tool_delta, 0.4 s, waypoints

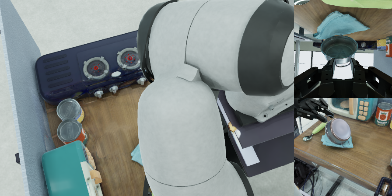R 36 750 154, -25 27 93, -96 4 -27, 32. Camera 847, 0 91 41, 100 0 0

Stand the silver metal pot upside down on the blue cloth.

R538505488498515503468
